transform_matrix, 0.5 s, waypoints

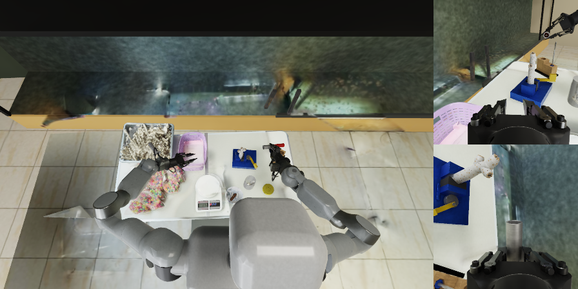R 593 -247 223, 81 16 -57, 58 -4 81, 25. L 526 211 205, 41 -83 -37, -90 -44 1, 31. Camera 30 57 1448, 42 2 -91, 1 -100 -1
right matrix: -0.102 0.582 0.807 0.593 0.987 -0.043 0.156 -0.247 0.126 0.812 -0.570 0.223; gripper: 0.025
left matrix: 0.171 -0.897 0.408 0.526 -0.334 -0.442 -0.833 0.211 0.927 0.006 -0.375 0.205; gripper: 0.031

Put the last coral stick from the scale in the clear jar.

right matrix: 0.090 0.631 0.770 0.619 0.786 -0.520 0.334 -0.310 0.612 0.575 -0.543 0.224; gripper: 0.000
left matrix: 0.171 -0.897 0.408 0.526 -0.334 -0.443 -0.832 0.211 0.927 0.006 -0.375 0.205; gripper: 0.032
